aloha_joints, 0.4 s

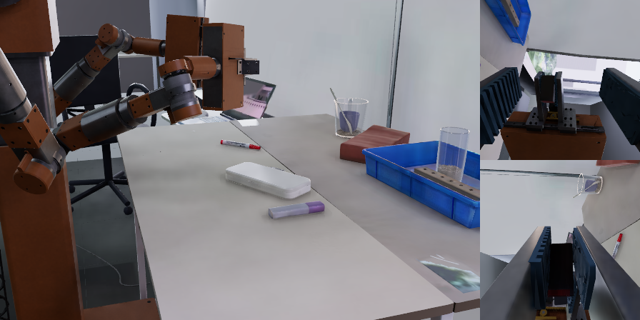R joints 107 -114 -58 -113 52 90 21, 470 -139 277, 68 72 -9, -4 -9 -100, 15. L joints -75 -120 142 -124 11 48 -72, 445 -75 292, 71 -71 -6, 9 0 100, 61. Camera 144 -1127 401, 28 91 -30, 96 -29 0
[-1.313, -2.088, 2.482, -2.160, 0.188, 0.846, -1.251, 0.70, 1.872, -1.993, -1.006, -1.977, 0.912, 1.576, 0.366, 0.17]

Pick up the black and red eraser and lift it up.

[-1.314, -2.087, 2.482, -2.156, 0.186, 0.849, -1.251, 0.69, 1.845, -2.029, -1.072, -1.992, 0.901, 1.490, 0.465, 0.00]
